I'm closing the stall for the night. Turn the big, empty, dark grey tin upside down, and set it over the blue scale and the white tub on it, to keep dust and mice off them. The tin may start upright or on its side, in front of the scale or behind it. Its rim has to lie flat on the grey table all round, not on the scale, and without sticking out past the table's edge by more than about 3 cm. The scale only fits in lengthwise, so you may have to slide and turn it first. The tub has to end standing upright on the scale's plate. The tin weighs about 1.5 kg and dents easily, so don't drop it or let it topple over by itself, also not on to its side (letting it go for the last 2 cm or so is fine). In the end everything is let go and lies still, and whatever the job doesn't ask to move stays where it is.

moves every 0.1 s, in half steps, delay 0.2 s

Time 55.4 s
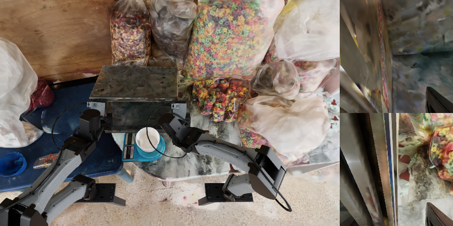C562 R506693355499550587600499502055 L425694355498553585600507498055

R514520473442500491500 L500508474449490486500
R516516471444500493500 L500506474449490486500
R515506479461500497500 L501500477466490488500
R516498484476500498500 L497500479478488489500
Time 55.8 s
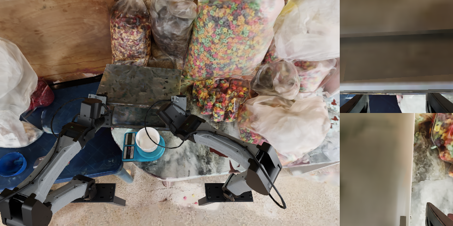C562 R506693354499569572600499502055 L425694354498572570600506496055

R514502486484500497500 L497500482488488490500
R509496492491500498500 L496496489493486489500
R507492498 L495490496498486490500
R507490501 L494488501500484490500
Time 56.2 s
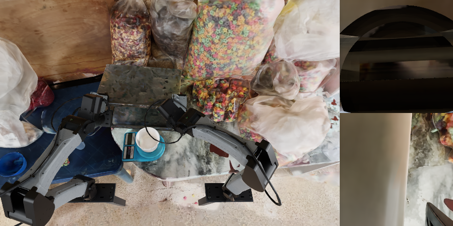C562 R507695351500580560600498502055 L426695351501581558600504493055

R506490502 L494488501501486493500
R503492503 L494492501502490494500
R502496501 L494496501500492497500
L496500502
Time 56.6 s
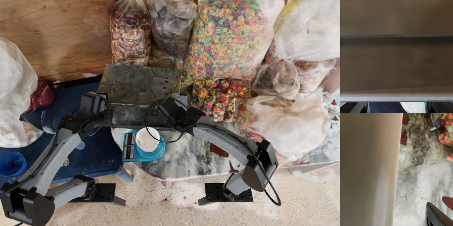C562 R508694351501581559600498502055 L426694351501582558600501497055

L497498500
hold
hold
hold
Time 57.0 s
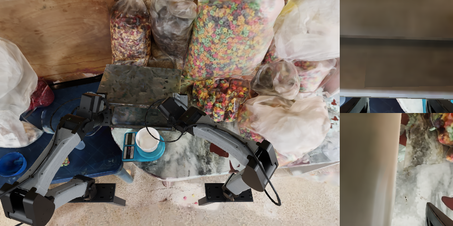C562 R508694351501581559600498502055 L426694351501582558600499500055

R496500505500504500500 L494500516502504501500
R491500508500506500500 L491500529502508501500
R488500511500510500500 L490500541502512501500
R487502513501512498500 L496498546503516500500
R493500518501510498500 L506494544504516498500
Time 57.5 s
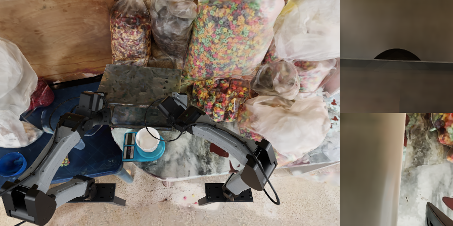C562 R507694352501581559600498501055 L423695352499582557600500502055

R495498525504508501500 L511492537505514497500
R499494520506506499500 L513490529507512498500
R500494516506506499500 L512490523508508496500
R501494514506504499460 L510488519510506498460
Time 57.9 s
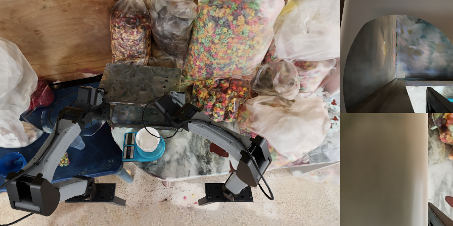C562 R506695353503582557600497498055 L422695357501584555600501498055

R503494513507504501460 L510488516508506496460
R503494513507504501464 L510488516508506496464
R505496509506504499480 L509490515507506498480
R505496509506504499481 L509490515508504499480
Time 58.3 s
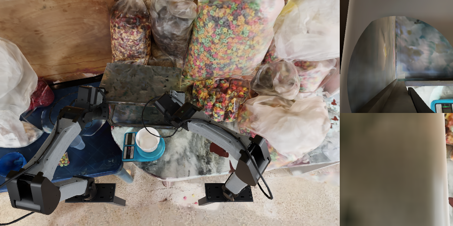C562 R505695354502582557600498498020 L423695358502583555600500496021

R506496508504504498481 L507490514508504499480
R529496521504498498490 L530490511507500501490
R553496533504494498490 L552490509507494501490
R565496541504488498490 L562490507506488502490
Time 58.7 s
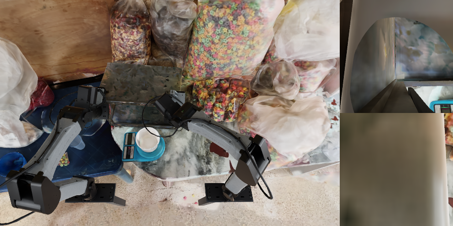C562 R505695355503582557600498497020 L423695358503583555600499496021

R563496539503482500490 L561490501503486503490
R537496525503484500490 L535490495503488503490
R513496513503488500490 L511490493502490504490
R491496508503490500490 L489492494502494504490
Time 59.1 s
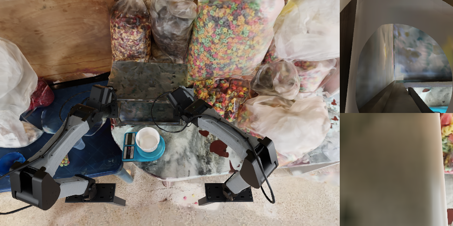C562 R514695360502582558600498500020 L432695360502582557600498500020

R481496508503492500490 L478490495503494505490
R481500498510492500490 L480494486508494506490
R482502490514492501490 L483496476513496506490
R486504476524494502490 L485498462523496506490
R486506463533494501490 L482500449531494507490
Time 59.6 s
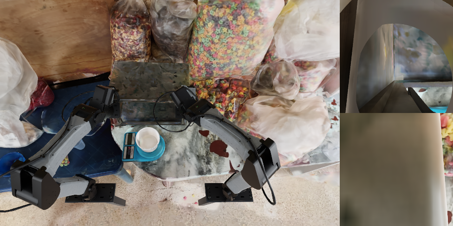C562 R516695361501581558600498501020 L434695360502582558600497501020

R488508449538494501490 L481502438536494509490
R489510441543494502490 L482506431541494510490
R490514440546496501490 L483508429544494510490
R490514440544496500490 L483510432544494510490
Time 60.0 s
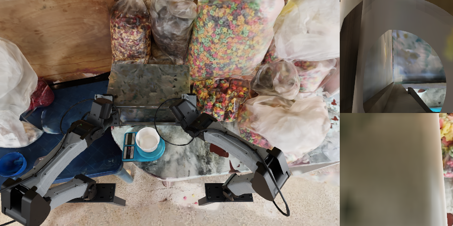C562 R516695354500570571600498502020 L434695353502571571600496501020

R492512460531496500490 L484508453529494509490
R492512465528498500490 L486508463526494509490
R495514468526498500490 L490510465525496510490
R497514466527498499490 L488510464528496510490
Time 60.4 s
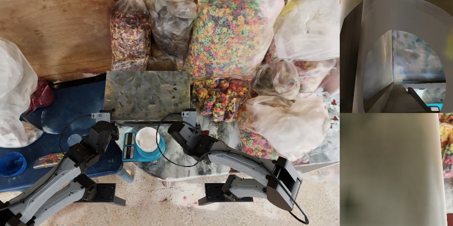C562 R516696346498554584600498503020 L433697343501555583600496502020

R497512472521498499490 L490508471522496511490
R496510476518498500490 L489506478518496510490
R497510479516498500490 L490506481516496508490
R497510479516498500490 L490506481516496508490
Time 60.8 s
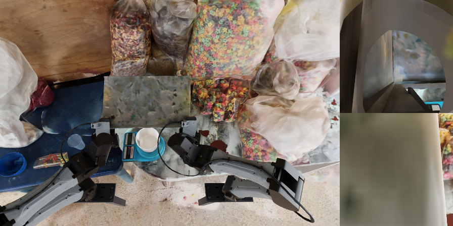C562 R516698341498544590600498503020 L433698339500546589600497502020

R497508479516498500490 L491506480516496508490
R498508480516498500490 L491504480516496508490
R497508482516498500490 L490504481515496510490
R497504487511498499490 L490500487511496509490
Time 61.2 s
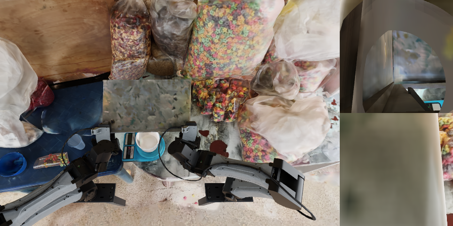C562 R516699338498537593600498503020 L433700335499539592600497502020

R496502492507498498490 L491498492508496509490
R497500495 L490496497506496508490
R497500495 L490494497506498508490
R497500495 L491494498506498508490
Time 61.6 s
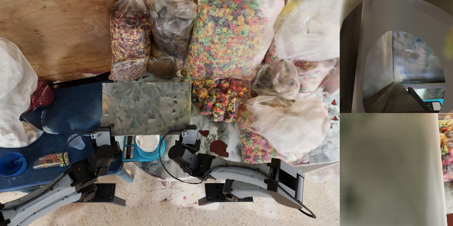C562 R516700337497533594600498503020 L434700334499535594600497502020

R497500495 L491496498506498508490
R497500497 L491496498504498508490
L490496500504498508490
L492494501502498507490
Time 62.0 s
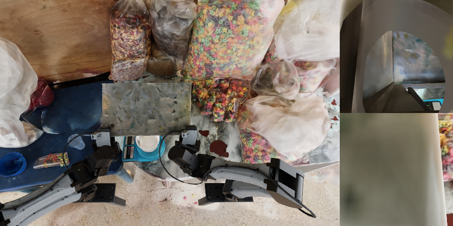C562 R516700337497532595600498503020 L433701334499535594600497502020

L492496501501498508490
L494496501501498508490
L494496501502498507490
L494496501502498507490
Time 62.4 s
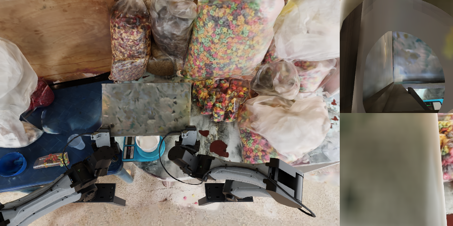C562 R516700336497532595600499503020 L433701333499534594600497502020

L494494501502498504490
L494496501
L494496501
L496498502
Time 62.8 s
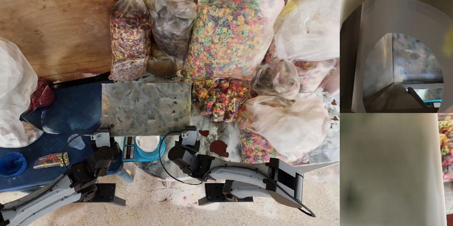C562 R515700336497532595600499504020 L433700333499533594600498502020

L496498502
L496498502
L496498502
L496498502
hold
L497500500500498503539
L498500499500498503539
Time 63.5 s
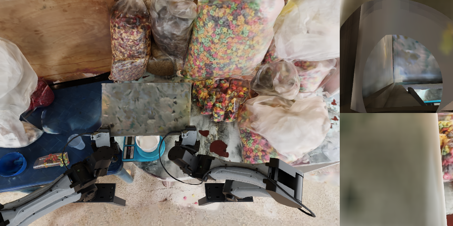C562 R515700336497532595600499504020 L433700333499533594600499502020

L501502498498498496530
L517510498495504481500
L521512499495506475500
L520512498493506474500
